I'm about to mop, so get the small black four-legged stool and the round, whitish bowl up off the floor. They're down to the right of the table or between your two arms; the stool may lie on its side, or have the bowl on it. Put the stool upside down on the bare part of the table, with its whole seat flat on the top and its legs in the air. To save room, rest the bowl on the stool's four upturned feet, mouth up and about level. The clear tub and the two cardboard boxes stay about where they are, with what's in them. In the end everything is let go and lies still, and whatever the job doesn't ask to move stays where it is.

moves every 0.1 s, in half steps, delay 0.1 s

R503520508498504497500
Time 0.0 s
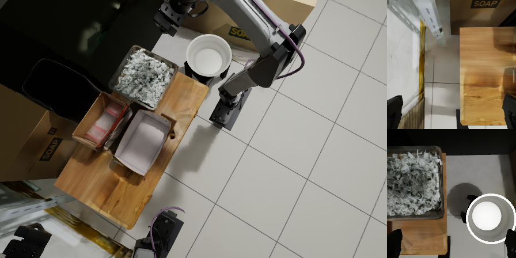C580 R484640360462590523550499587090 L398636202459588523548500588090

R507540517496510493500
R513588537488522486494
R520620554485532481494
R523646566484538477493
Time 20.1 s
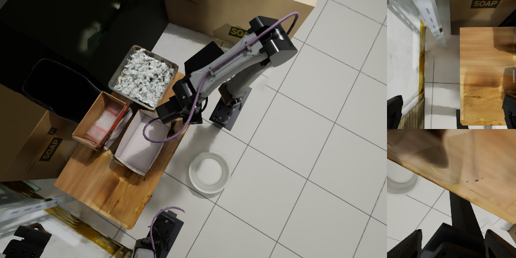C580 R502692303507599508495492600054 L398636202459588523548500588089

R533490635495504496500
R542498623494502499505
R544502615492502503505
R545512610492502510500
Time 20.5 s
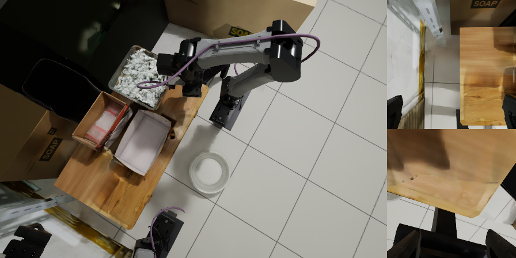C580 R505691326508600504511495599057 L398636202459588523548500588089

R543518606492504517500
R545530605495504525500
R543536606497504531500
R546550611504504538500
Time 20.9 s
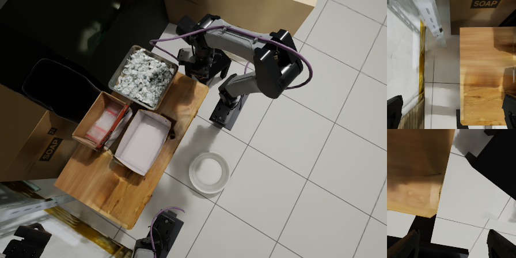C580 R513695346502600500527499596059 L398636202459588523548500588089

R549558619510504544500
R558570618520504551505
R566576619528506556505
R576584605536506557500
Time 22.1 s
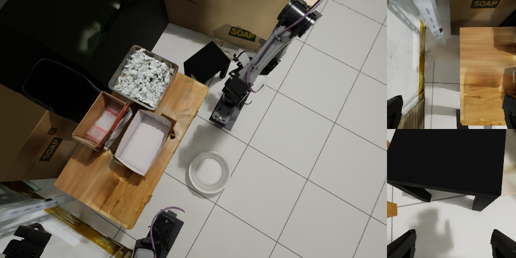C580 R555749372444572540566509575066 L398636202459588523548500588089

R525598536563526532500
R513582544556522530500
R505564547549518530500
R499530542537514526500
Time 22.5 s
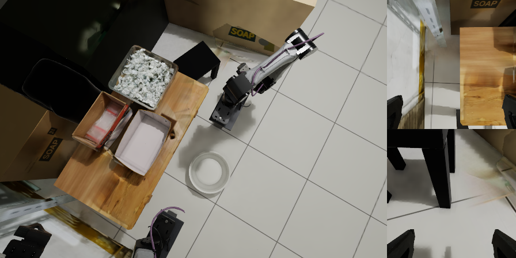C580 R559772375442552563574501567068 L398636202459588523548500588089

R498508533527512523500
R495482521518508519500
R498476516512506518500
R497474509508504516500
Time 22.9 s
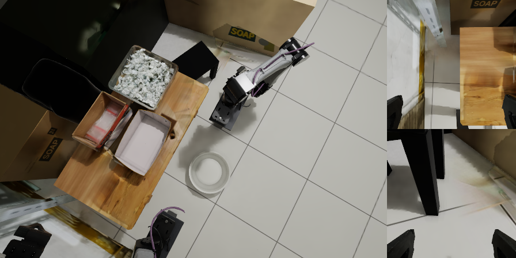C580 R559778379443541571576496564068 L398636202459588523548500588089

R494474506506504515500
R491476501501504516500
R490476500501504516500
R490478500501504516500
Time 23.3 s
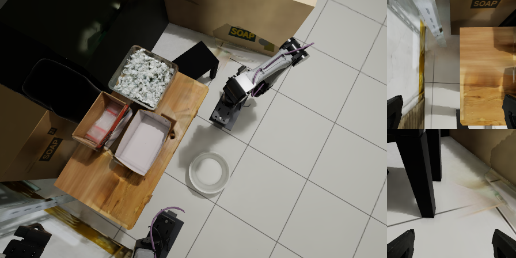C580 R560778380443540572577495564068 L398636202459588523548500588089

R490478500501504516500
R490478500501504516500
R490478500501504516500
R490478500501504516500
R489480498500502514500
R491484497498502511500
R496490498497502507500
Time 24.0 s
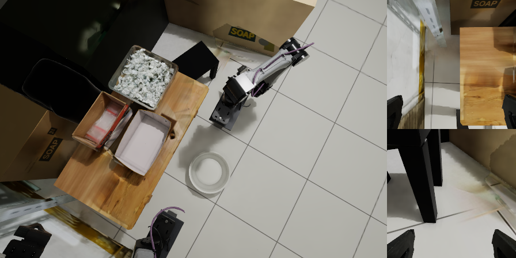C580 R559776380442536573578498563068 L398636202459588523548500588089

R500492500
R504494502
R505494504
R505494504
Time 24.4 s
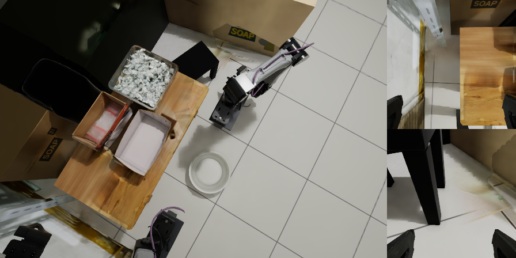C580 R558776380441536573578500563068 L398636202459588523548500588089

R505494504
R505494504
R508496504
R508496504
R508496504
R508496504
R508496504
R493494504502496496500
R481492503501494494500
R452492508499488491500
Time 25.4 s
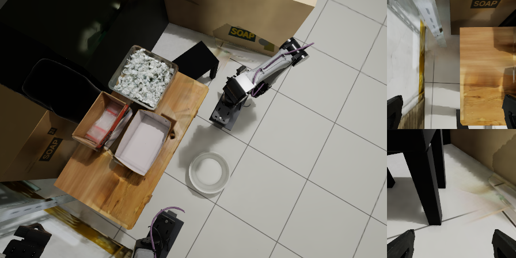C580 R557775379441536572578501563068 L398636202459588523548500588089

R435494518496484491500
R438498537500484490500
R455504555504490488500
R472512562507498488500
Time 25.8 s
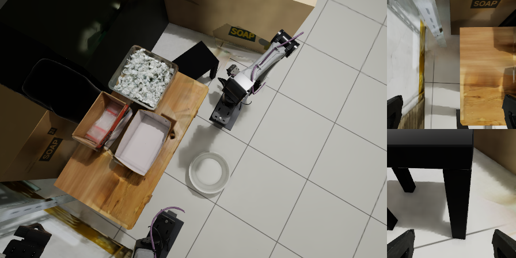C580 R543774379433537564570504571068 L398636202459588523548500588089

R474520558503504491500
R473526552500508493500
R477526555500508493500
R488522557503510491500
